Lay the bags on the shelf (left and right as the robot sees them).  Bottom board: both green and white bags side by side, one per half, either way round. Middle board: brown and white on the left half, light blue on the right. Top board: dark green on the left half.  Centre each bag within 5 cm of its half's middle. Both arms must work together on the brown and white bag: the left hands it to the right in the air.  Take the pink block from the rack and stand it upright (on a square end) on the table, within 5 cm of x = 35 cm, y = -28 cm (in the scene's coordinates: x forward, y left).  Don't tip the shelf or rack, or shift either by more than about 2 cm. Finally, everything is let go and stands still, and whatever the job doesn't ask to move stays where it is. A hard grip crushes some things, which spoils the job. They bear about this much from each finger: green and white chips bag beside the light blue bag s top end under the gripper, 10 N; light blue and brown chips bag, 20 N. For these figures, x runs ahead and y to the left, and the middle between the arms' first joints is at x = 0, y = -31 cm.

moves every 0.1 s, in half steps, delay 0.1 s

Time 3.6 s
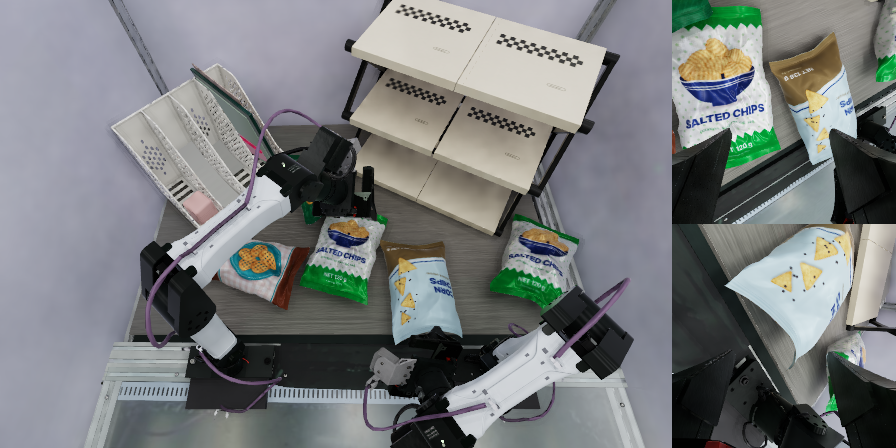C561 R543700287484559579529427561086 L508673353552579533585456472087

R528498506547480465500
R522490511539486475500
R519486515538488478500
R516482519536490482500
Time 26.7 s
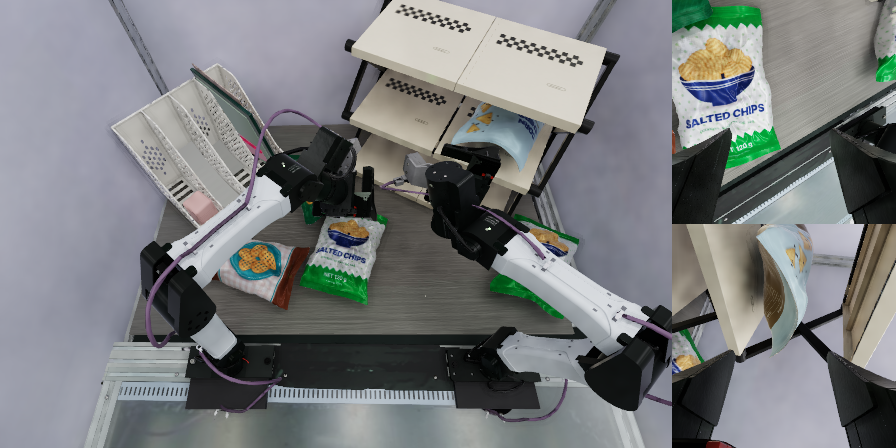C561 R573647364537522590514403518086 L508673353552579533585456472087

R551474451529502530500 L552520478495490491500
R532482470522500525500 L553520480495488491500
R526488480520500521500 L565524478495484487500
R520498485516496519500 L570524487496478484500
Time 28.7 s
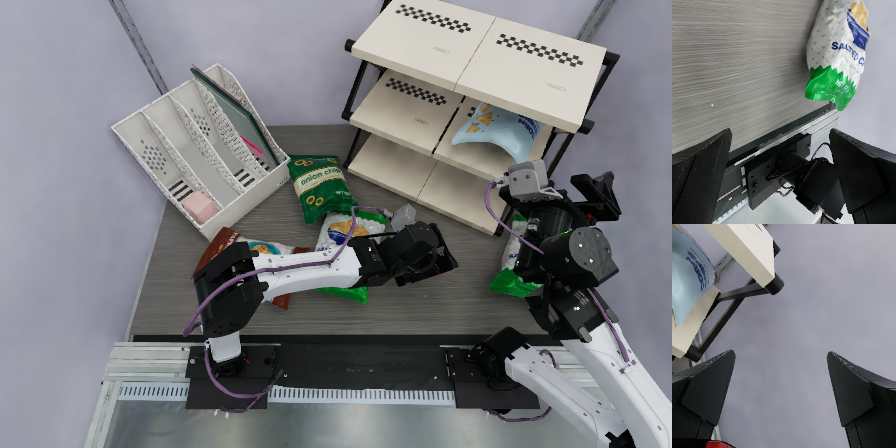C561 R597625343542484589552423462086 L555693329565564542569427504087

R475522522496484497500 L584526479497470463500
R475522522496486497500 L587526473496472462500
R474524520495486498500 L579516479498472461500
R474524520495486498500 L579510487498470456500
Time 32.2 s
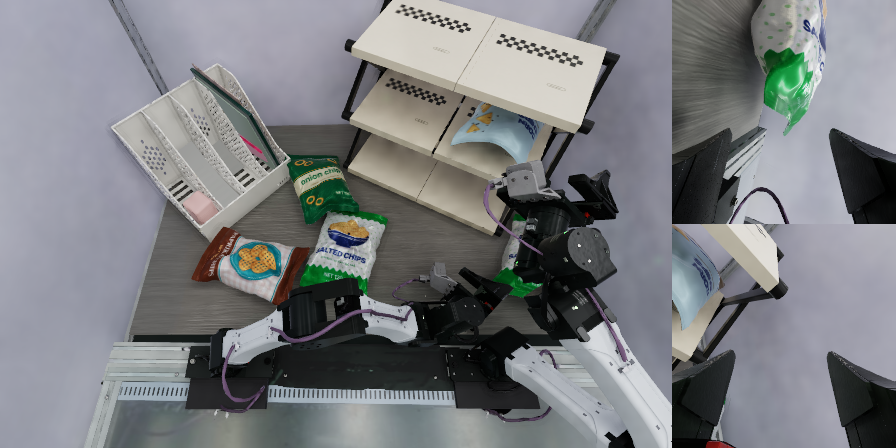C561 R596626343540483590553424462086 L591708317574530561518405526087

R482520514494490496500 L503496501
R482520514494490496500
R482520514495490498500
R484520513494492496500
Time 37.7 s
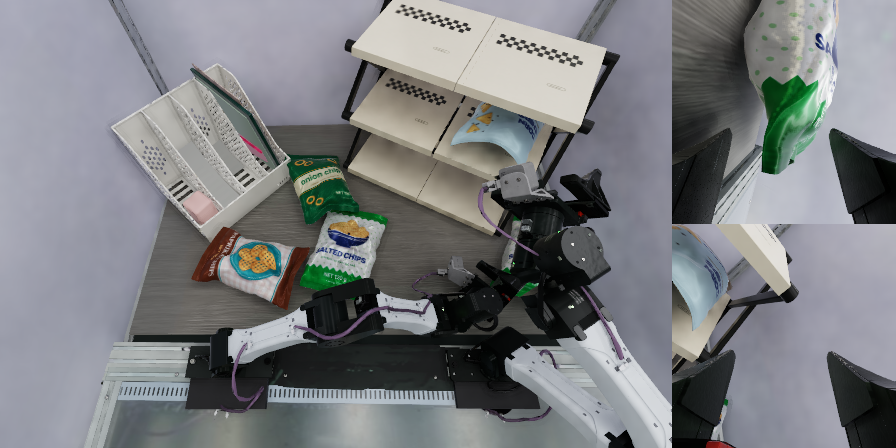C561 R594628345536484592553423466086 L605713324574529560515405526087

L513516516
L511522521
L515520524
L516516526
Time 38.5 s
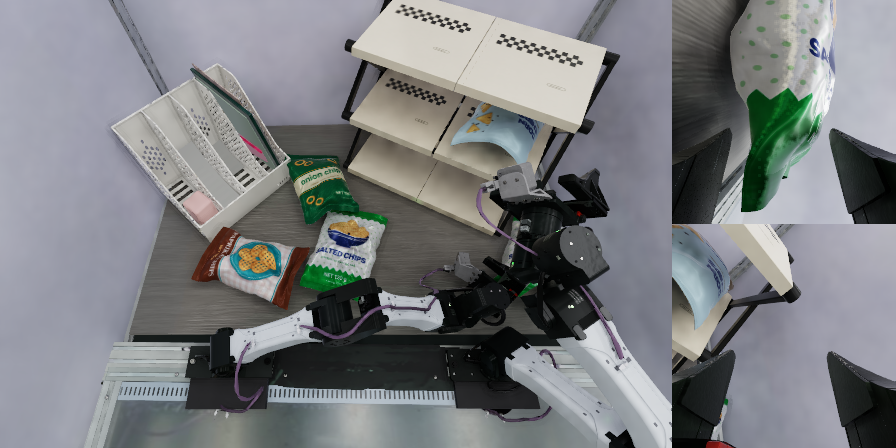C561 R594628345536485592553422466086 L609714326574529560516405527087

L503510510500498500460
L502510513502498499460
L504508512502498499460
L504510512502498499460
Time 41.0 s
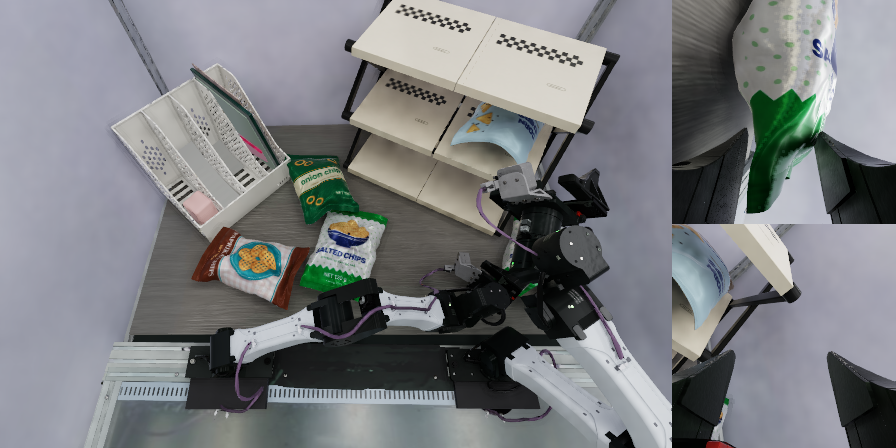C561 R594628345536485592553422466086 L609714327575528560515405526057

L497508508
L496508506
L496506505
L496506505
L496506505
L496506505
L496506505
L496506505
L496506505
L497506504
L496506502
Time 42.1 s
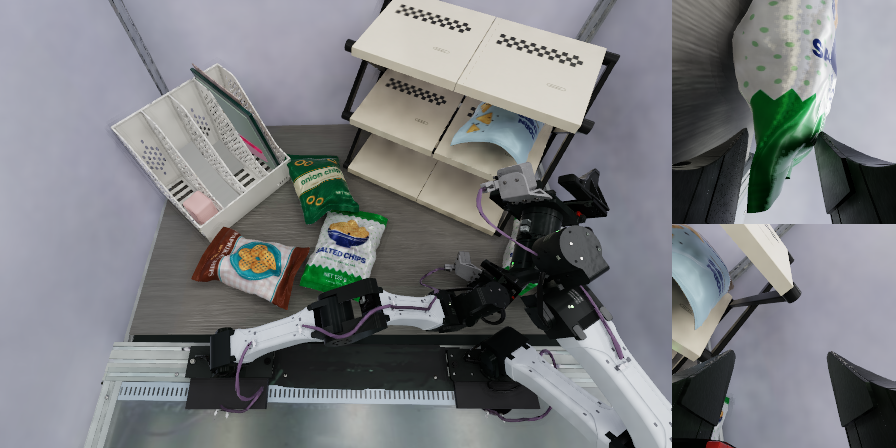C561 R594628345536485592553422466086 L609714327574528561515405526057

L498506501
L497506499
L497506499
L483506498499508503490
L470504498499518503490
L453504497499528503490
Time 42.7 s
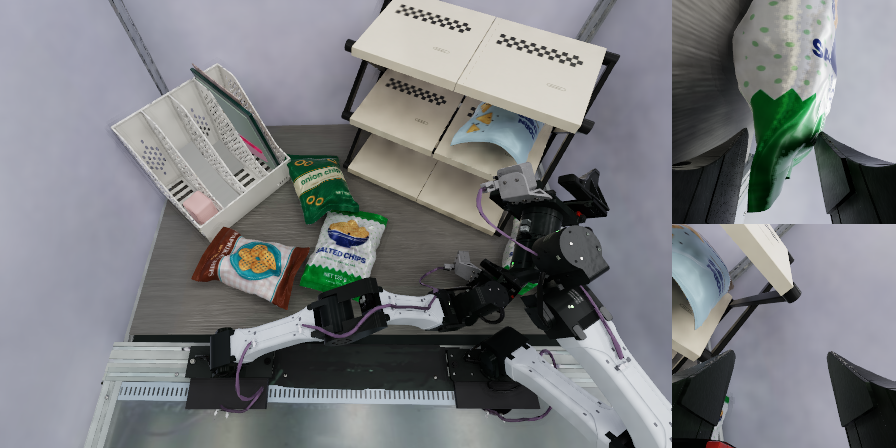C561 R594628345536485592553422466086 L609714328575527560514404525057

L445502494499532507490
L460502492499528507490
L467502483499528507490
L472500476499526507490
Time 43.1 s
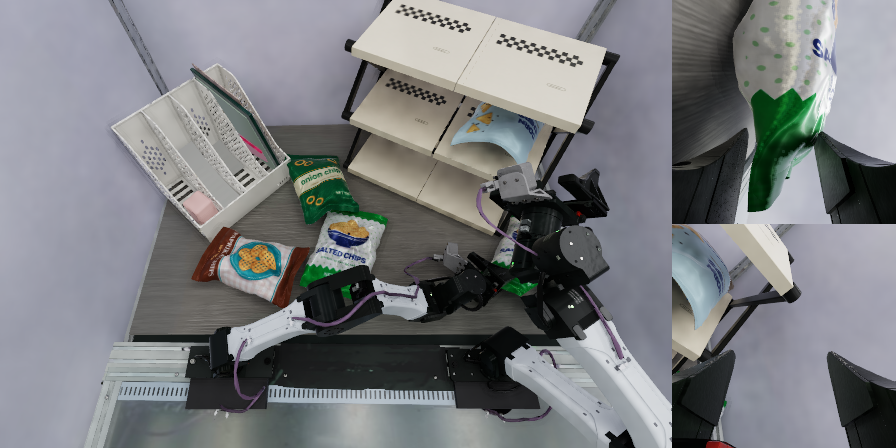C561 R594628345536485592553422466086 L602714330582526551516404524057

L469500475499526507490
L475500477497522508490
L477500478496520506490
L477498478496520506490
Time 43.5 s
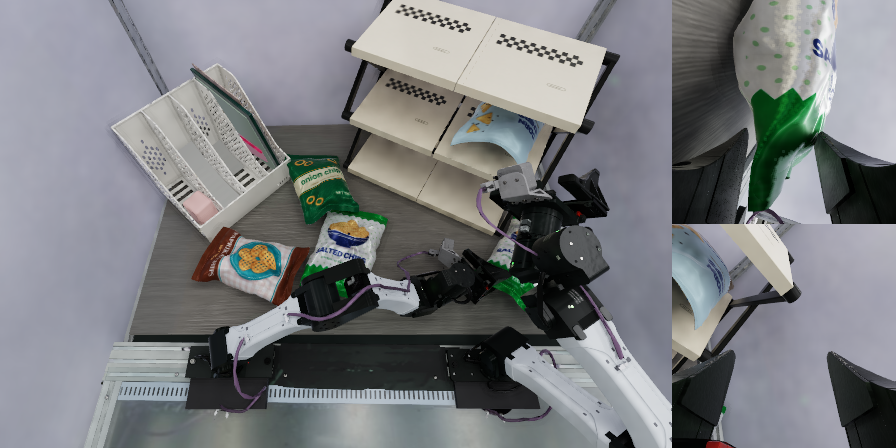C561 R594628345536485592553422466086 L598714330586526544518404522057

L475498477496520506490
L475498477497520508490
L479498477496516506490
L486498478498512505490
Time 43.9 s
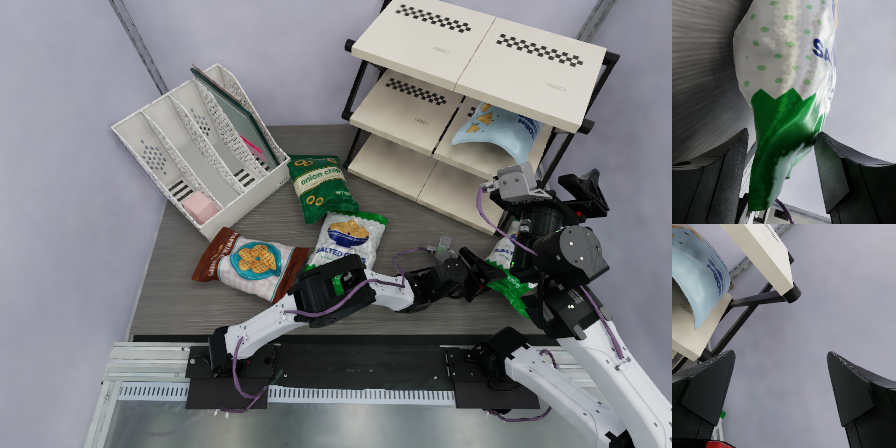C561 R594628345536485592553422466086 L595714330588527539520404521057

L491498478498510505490
L493498477496508506490
L493498479496508506490
L493498479496508506490
L493498479496508506490
L493498479496508506490
L493498479496508506490
L493498479496506506490
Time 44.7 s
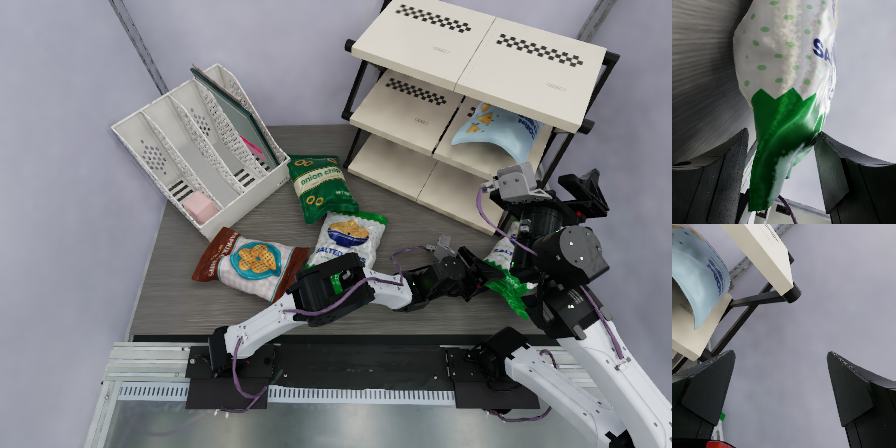C561 R594628345536485592553422466086 L595714330589526538520404521056

L493498479498506505490
L495500482498506505490
L498500483497504504490
L499498485
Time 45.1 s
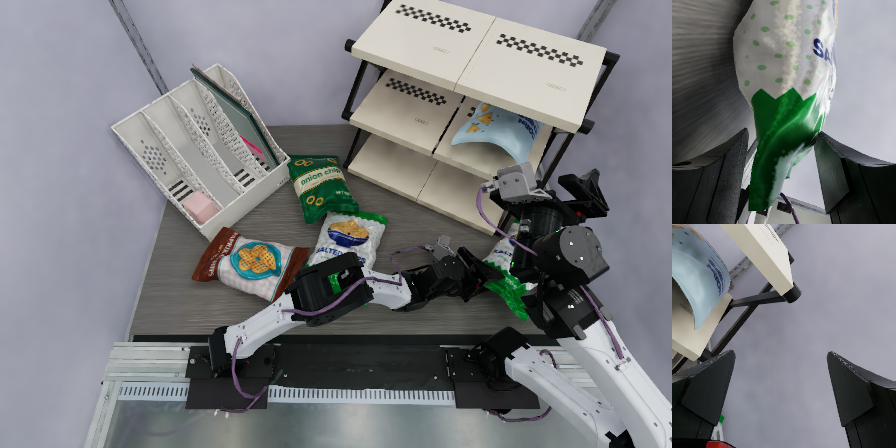C561 R594628345536485592553422466086 L594714329589528537521405521056

L499498485
L499498485
L499498485
L499500485
L500500487
L499500489
L501500493
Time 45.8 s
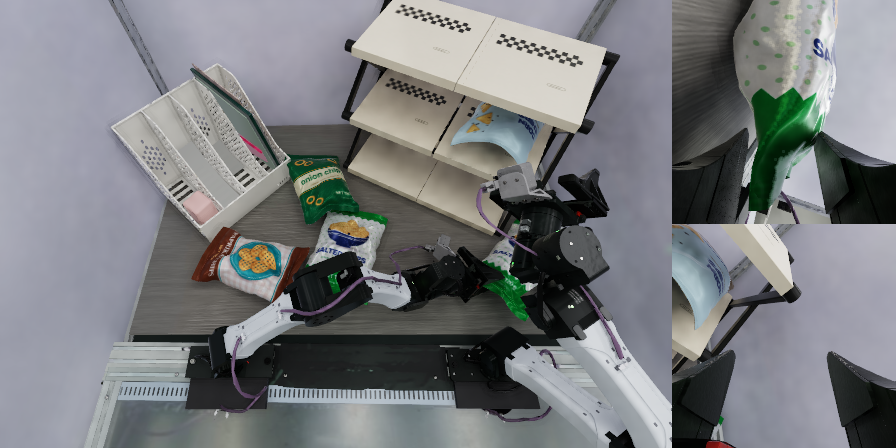C561 R594628345536485592553422466086 L594714329589529537522405521056

L501500493
L501500493
L501500493
L501500493
L500500496
hold
L500500496
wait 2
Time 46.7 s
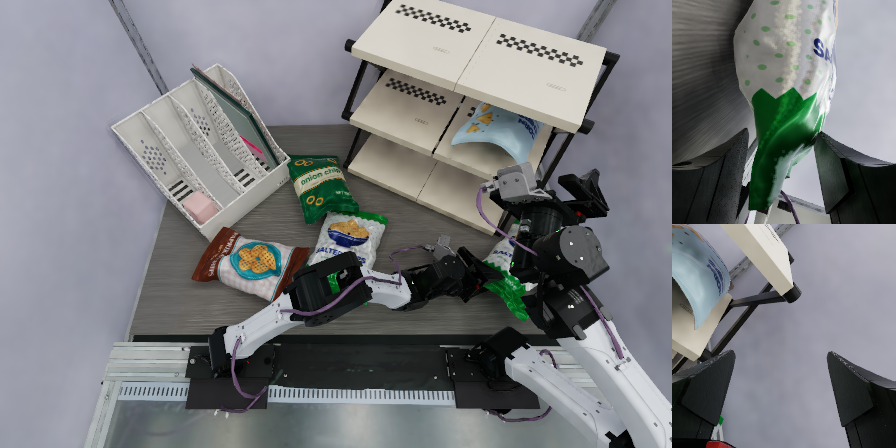C561 R594628345536485592553422466086 L594714329588529536523405521056

L501500497500502500531
L501500497500502500531
L499500498500500500529
L505486502504500494500
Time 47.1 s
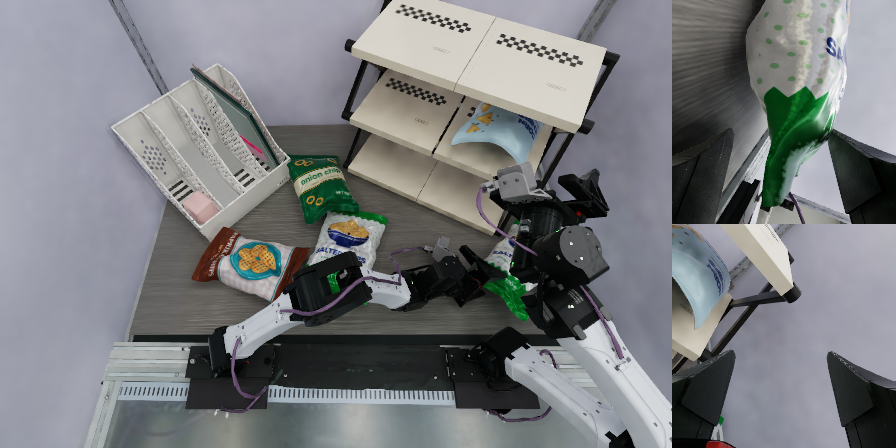C561 R594628345536485592553422466086 L593716328588533535526406523086

L506480504503498492500
L506480504503498492500
L506480504503498492500
L506480504503498492500
L506480504503498492500
L490474498503498492500
L476470492503498492500
L456464484503498492500
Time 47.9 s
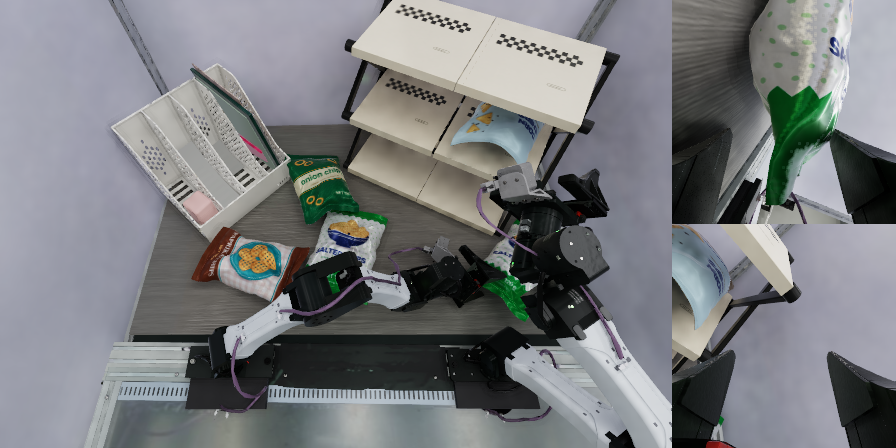C561 R594628345536485592553422466086 L592716328588533535526406523086

L450456481503498492500
L448450477503498489500
L456438480504498487500
L466428486506498481500
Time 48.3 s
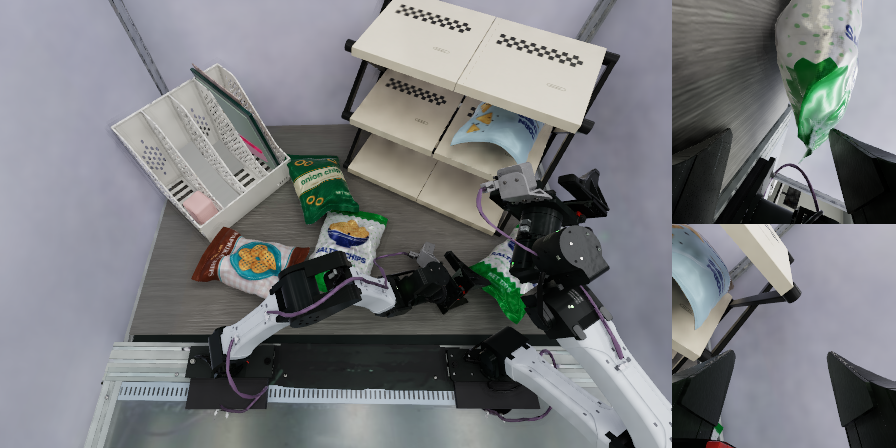C561 R594628345536485592553422466086 L581718323586538534531408524086

L484430495506498481500
L496436493507488483500
L503448489510480488500
L505456488509478491500
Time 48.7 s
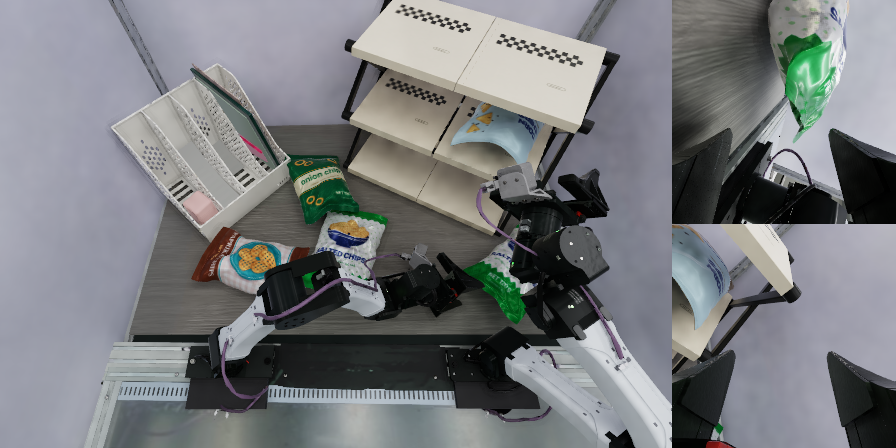C561 R594628345536485592553422466086 L577713320587536534530407523086

L510458493509472491500
L511462508508468494500
L511468517508464494500
L517468520508464494500
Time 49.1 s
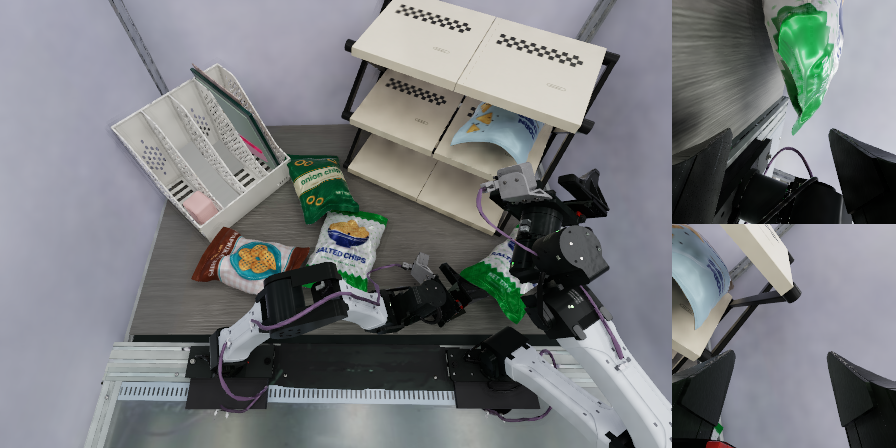C561 R594628345536485592553422466086 L577712315584536542529407521086

L524460521509466491500
L528458524509468491500
L523466527506474490500
L514480527503480492500
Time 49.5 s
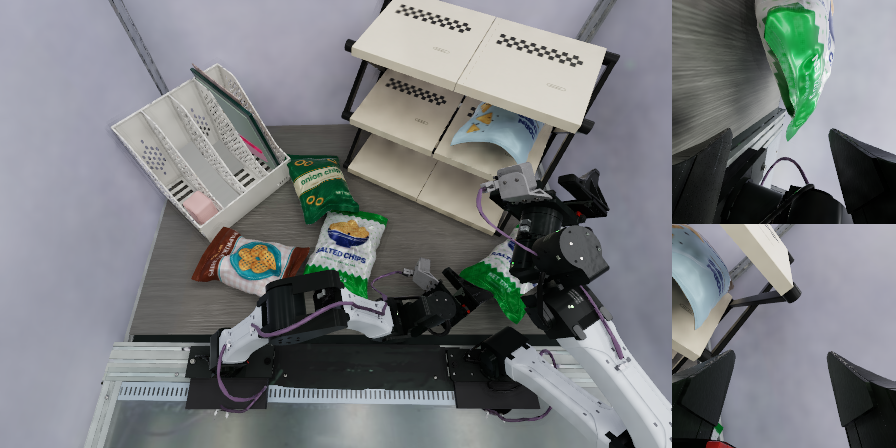C561 R594628345536485592553422466086 L579709315579534551528406520086

L508490525502484495500
L509490522501488493500
L510488520501488493500
L512488519501490493500
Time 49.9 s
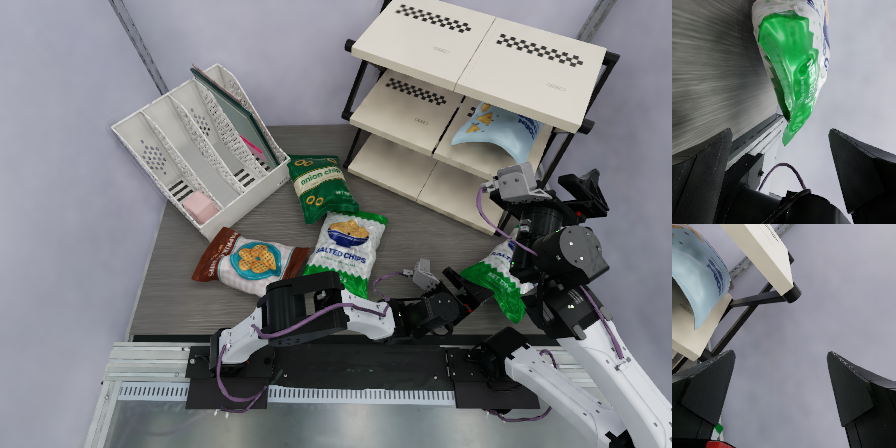C561 R594628345536485592553422466086 L579709315577534554528406520086

L512488519501490493500
L514486518500490491500
L514486518500490491500
L514486518500490491500
L514486518502490490500
L514486518502490490500
L514486518502490490500
L514486518502490490500
L514486518500490491500
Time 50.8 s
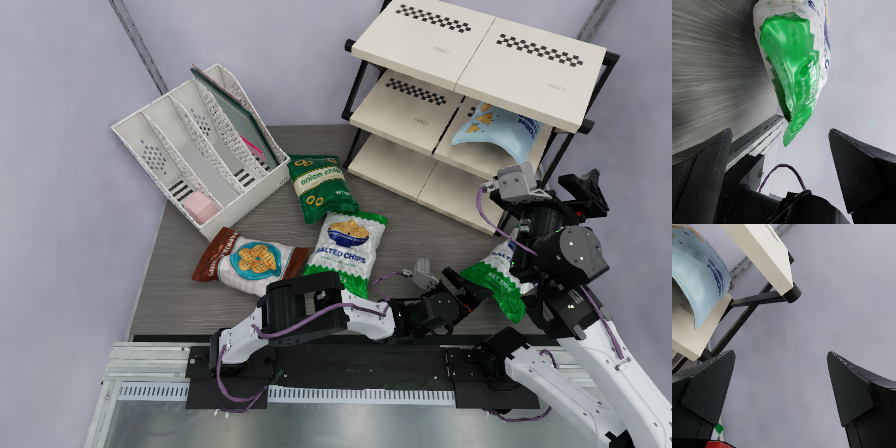C561 R594628345536485592553422466086 L579709316576534555527406520086

L512488514501492493500
L510494511501494493500
L506500508
L505500506
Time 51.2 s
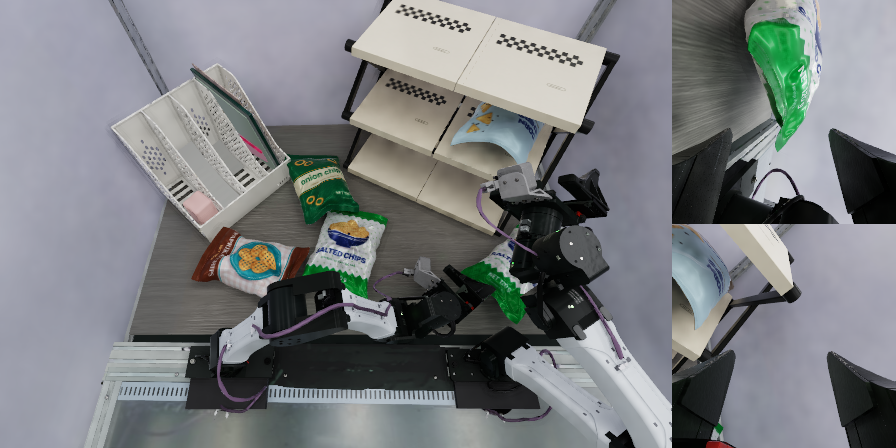C561 R594628345536485592553422466086 L580707317576532557525405520086

L505498506
L505498504
L506498504
L506498504
L506498504
L506498504
L506498504
L506498504
L516508523501504497500
L524518537501508497500
L525518535499510498500
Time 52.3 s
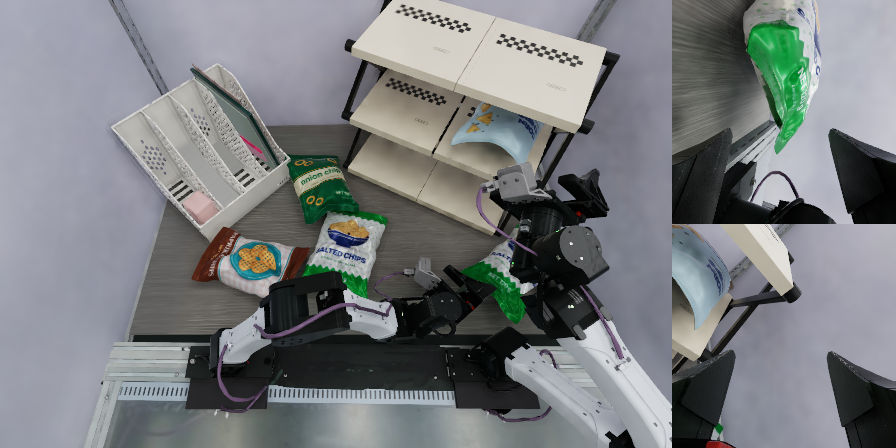C561 R594628345536485592553422466086 L581708318576531557524405520086

L524520533500510500500
L524514526501510502500
L531508516502512499500
L525510510503510501500
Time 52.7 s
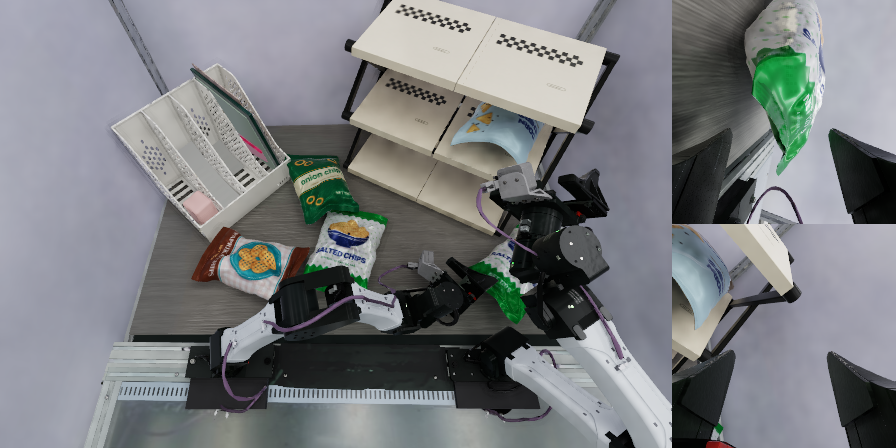C561 R594628345536485592553422466086 L585710323577531557523405521086

L518514509502508504500
L514516511502508504500
L515514512502506504500
L514516513503506505500
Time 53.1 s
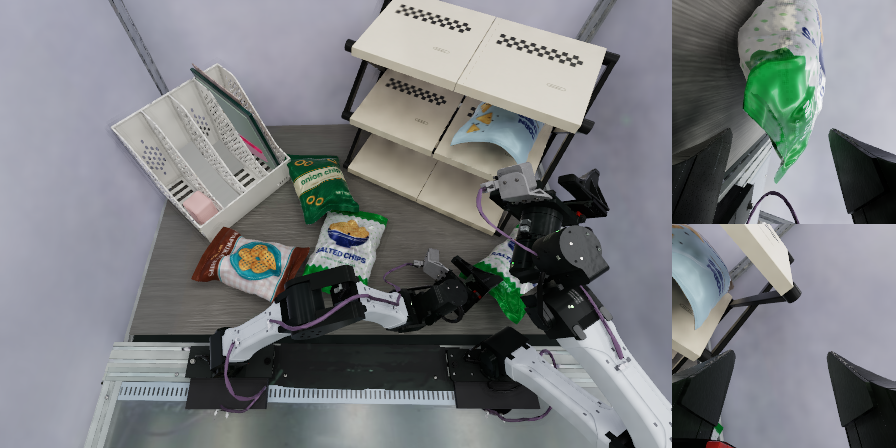C561 R594628345536485592553422466086 L588711325578529555521405521086

L514518513503506505500
L509518509501506506500
L504516507502506508500
L500516504502506508500
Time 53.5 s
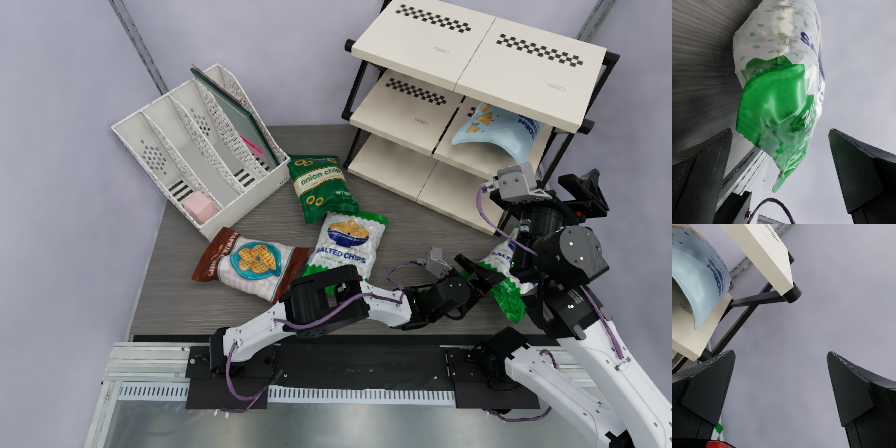C561 R594628345536485592553422466086 L590712326578529555521404520086

L500514504502506508500
L500512504501506506500
L500512504501506506500
L497514504501506506500
L499514503501506506500
L497514504501504506500
L499514503501504506500
L497514504501504506500
L499514503501506506500
L499514503501506506500
L499514503501506506500
L499514503501504506500
L497514504501504506500
L499512503501504506500
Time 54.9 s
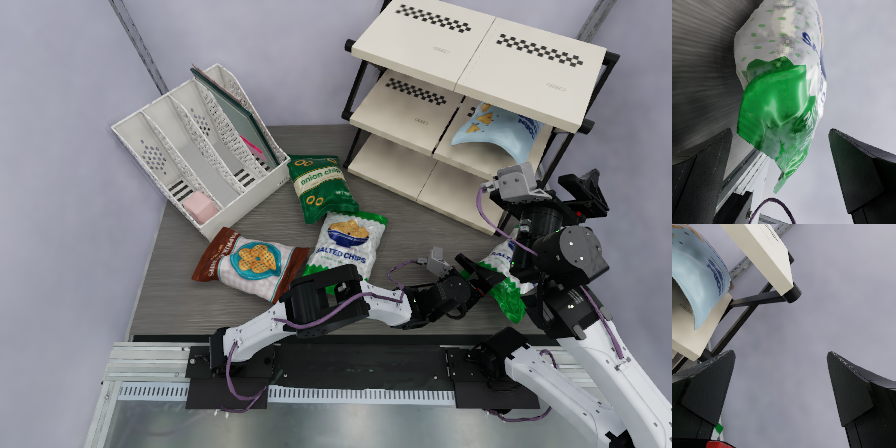C561 R594628345536485592553422466086 L590712326578529555522404520086

L499510503503504505500
L499510503503504505500
L499508503503504505500
L499508503
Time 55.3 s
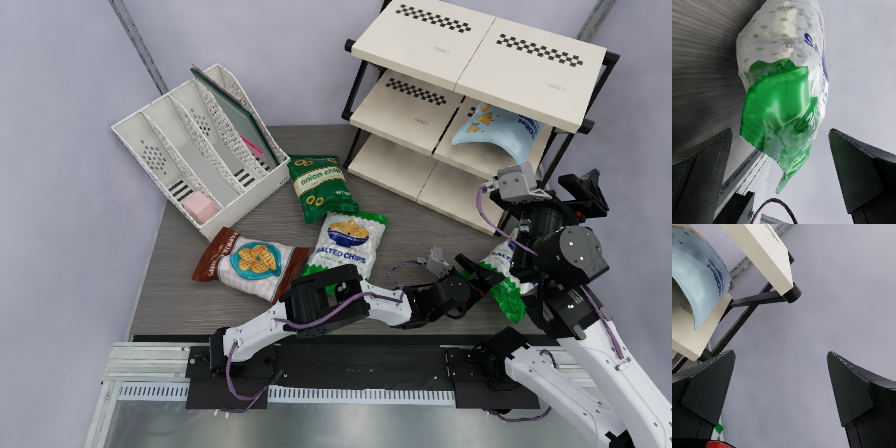C561 R594628345536485592553422466086 L590712326578530555522405520086

L499508503
L499508503
L499508503
L499508503
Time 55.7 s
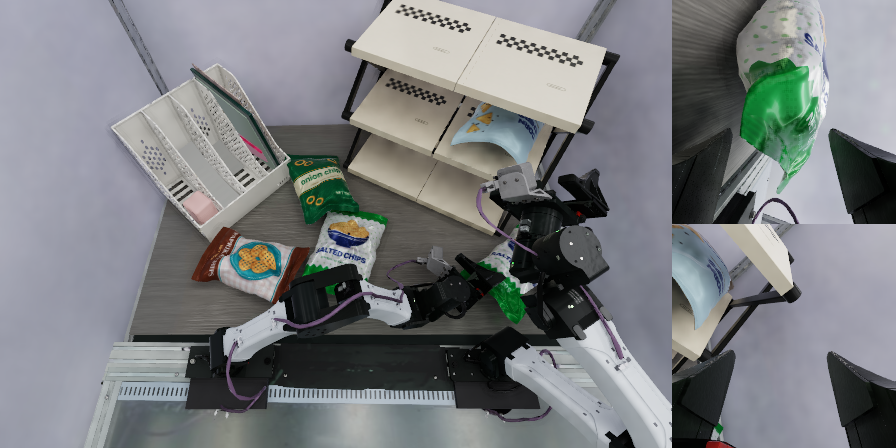C561 R594628345536485592553422466086 L590713326578530554523405519086

L501506502
L502504499
hold
hold
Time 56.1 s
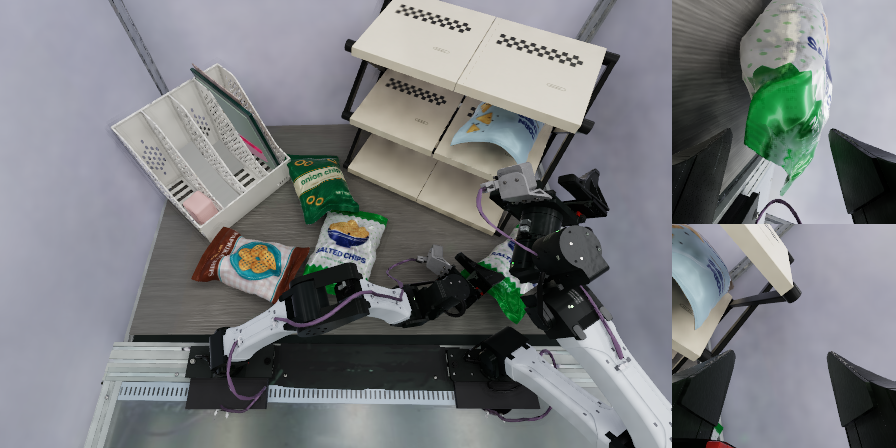C561 R594628345536485592553422466086 L590713327579531554524405519086

hold
L508502503
L515504508
L519504511
L512506510
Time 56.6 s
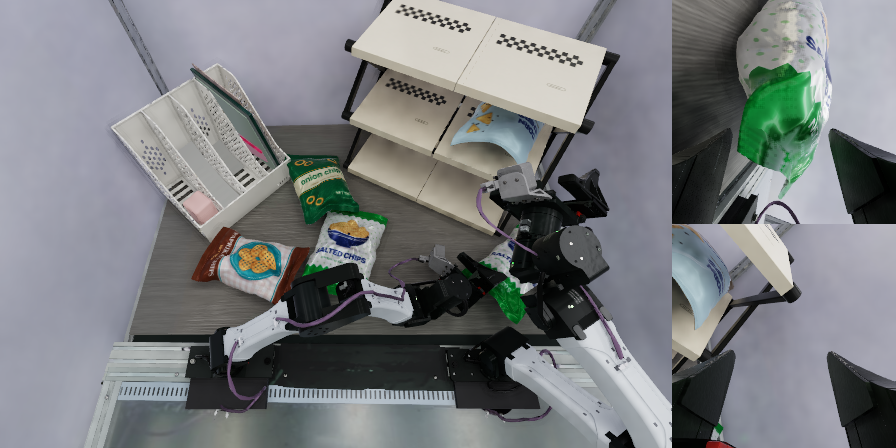C561 R594628345536485592553422466086 L592713327579530554524405518086

L509506509
L509506509
L514504509
L514506511
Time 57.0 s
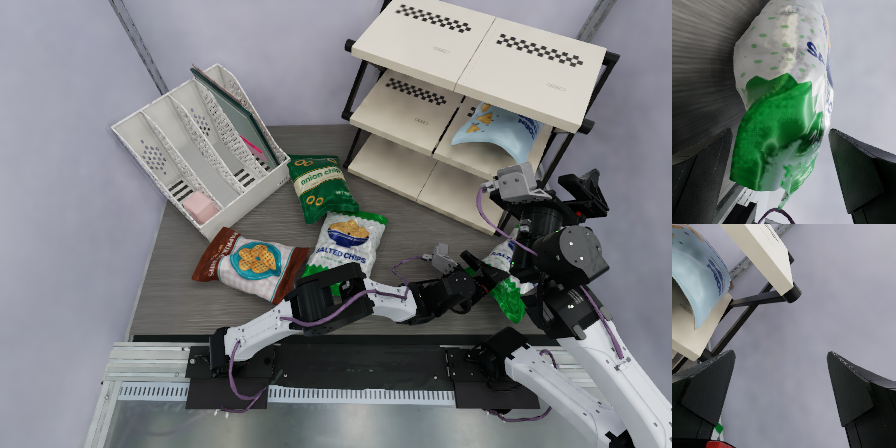C561 R594628345536485592553422466086 L594714328579530554524405518086

L510506511
L504506507
L500504504
L498500501498500501460
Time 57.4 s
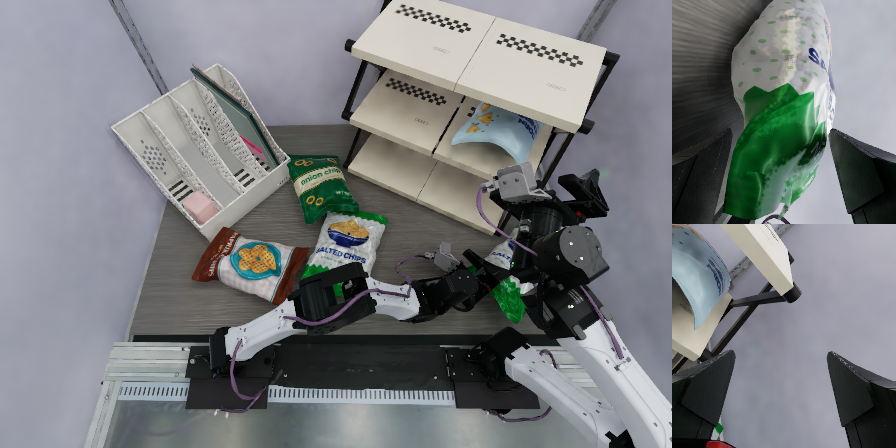C561 R594628345536485592553422466086 L595715330579531554524405519086

L500500500500500500460
L500498500499500498460
L500498500499500498460
L500498500499500498460
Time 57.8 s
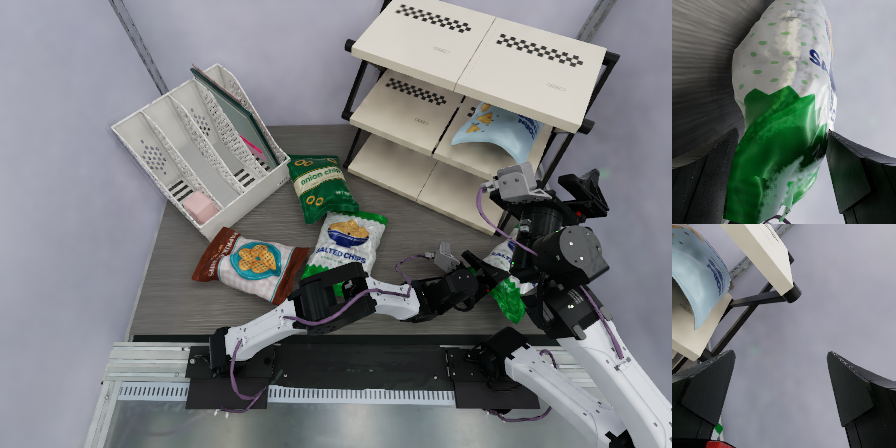C561 R594628345536485592553422466086 L595715330579531554525405518075

L500498500499500498460
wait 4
L500468500
L500440500
L498404501496500497490
L496372502494502496490
L483352502483512493490
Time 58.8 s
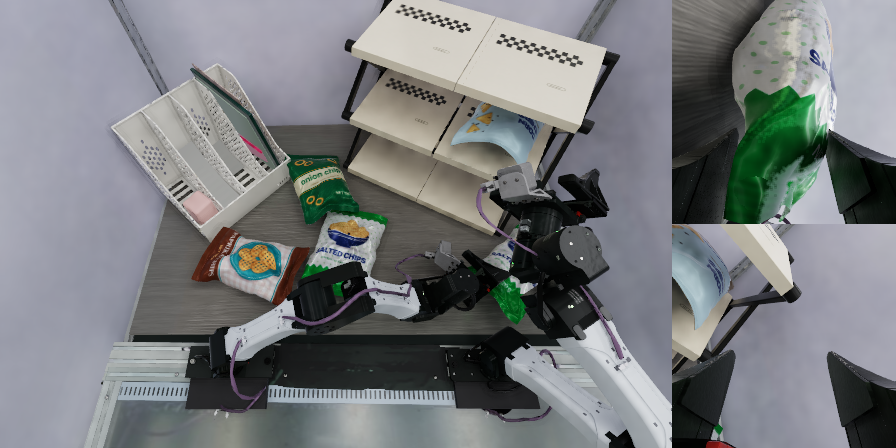C561 R594628345536485592553422466086 L595714329578533553527406519075

L472338503474520484490
L479354504477518478490
L459366494477524481490
L438392476473534487490
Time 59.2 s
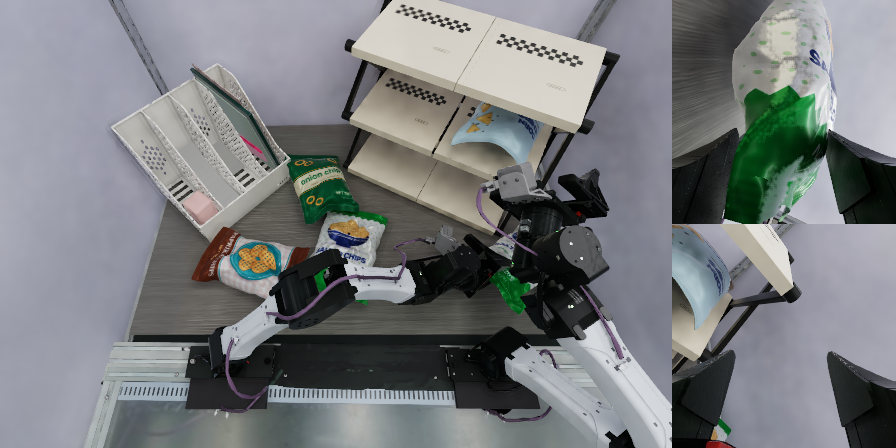C561 R594628345536485592553422466086 L592700332582537544528408526075

L417418457478540496490
L409418455483538498490
L410410456490536494490
L410416461500524496490
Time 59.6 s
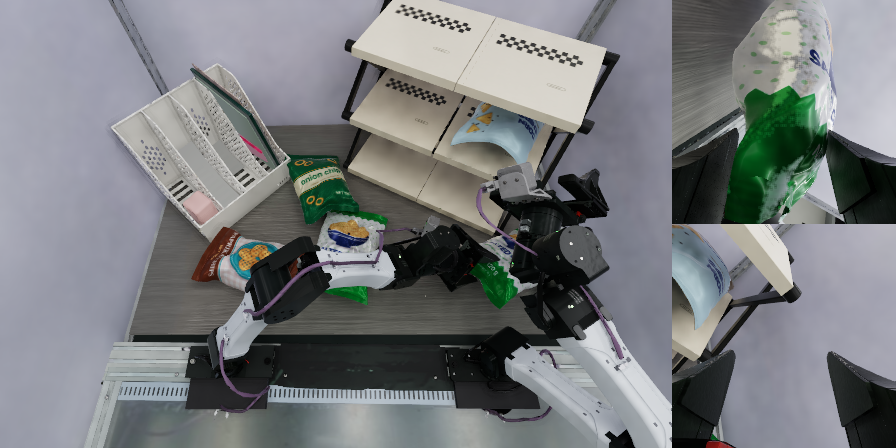C561 R594628345536485592553422466086 L578694329586545525535413534075

L408430469508514498490
L404444480514502502490
L412456496518490504490
L423464513520480503490
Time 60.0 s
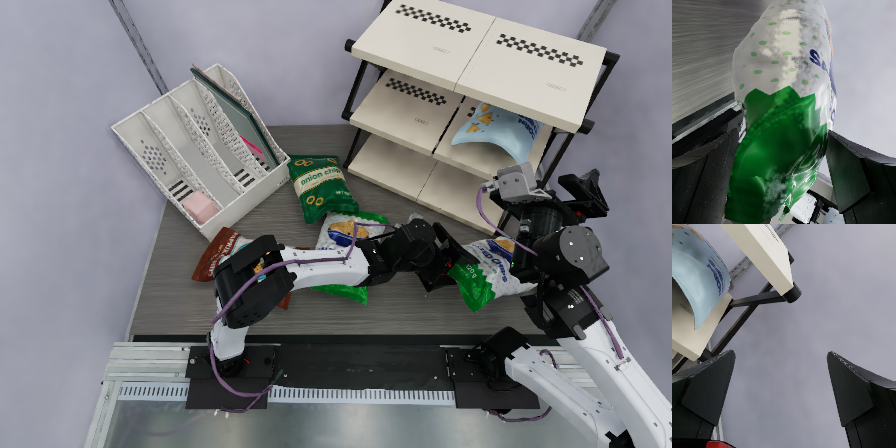C561 R594628345536485592553422466086 L566690326586547522539414531075

L443468520519478502490
L451474527518474500490
L458476528518474500490
L462474526517476498490
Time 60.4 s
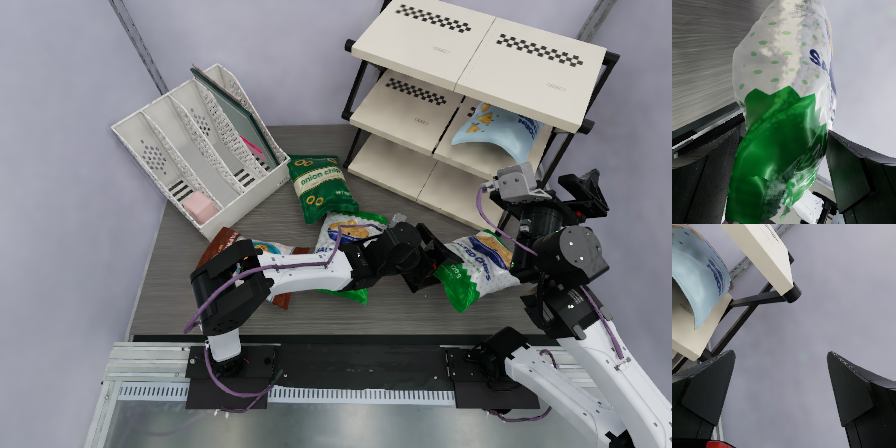C561 R594628345536485592553422466086 L558690328581550532542414530074

L468468525516478496490
L475462522515480494490
L476462519515480494490
L480462515512484494490
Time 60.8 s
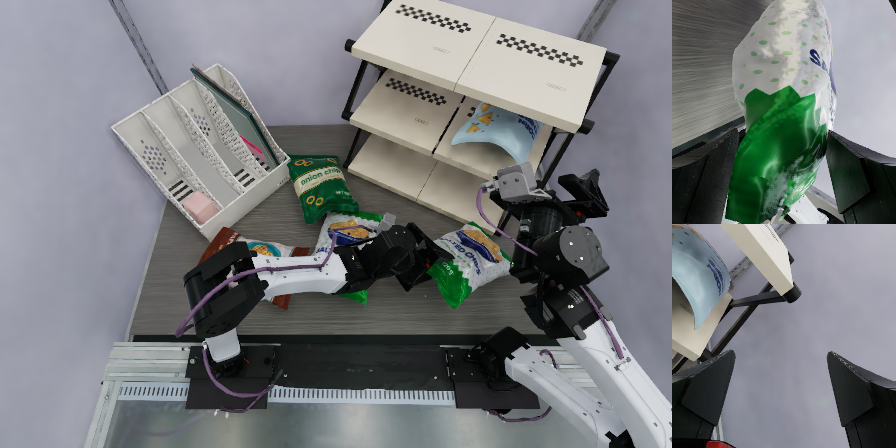C561 R594628345536485592553422466086 L554691331576551540541414530074

L480464513512484494490
L479466515510484493490
L480466513510484493490
L484464508509488491490
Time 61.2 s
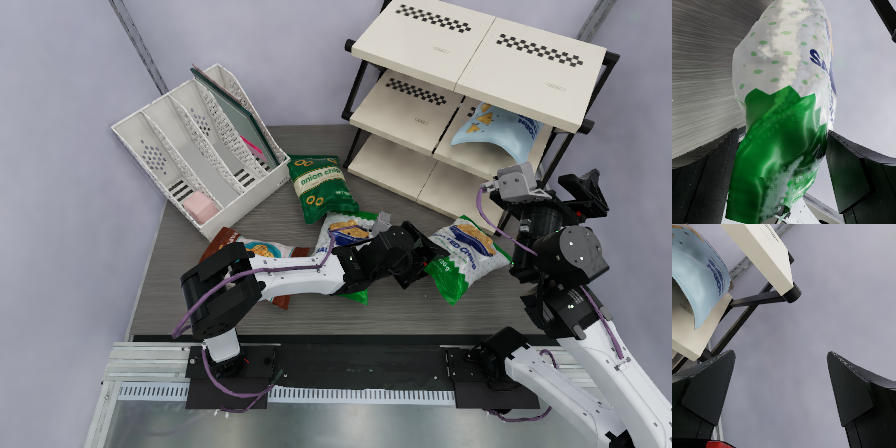C561 R594628345536485592553422466086 L552692333573551545542414530074

L489460505509490491490
L490458503508492489490
L492458502508492489490
L492458502505494488490
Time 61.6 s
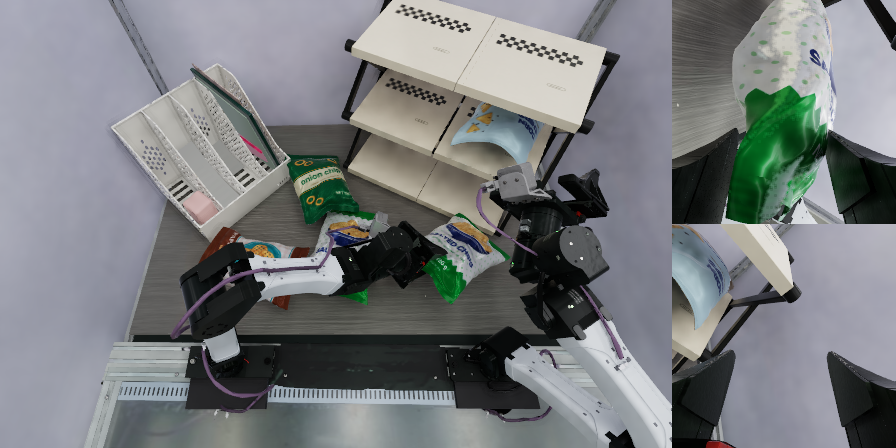C561 R594628345536485592553422466086 L552692334572551547542414530074

L494458501505494488490
L493458499505494488490
L495458498505496488490
L493458499506496490490
L493458499506494490490
L495458498505496488490
L495458498505496488490
L493458499505494488490
L494460496505496488490
L495458498505496488490
L493458499506496490490
L495458498505496488490
L495458498505496488490
L495458498505496488490
L500500500500500500490
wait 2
L503498496
L503496496
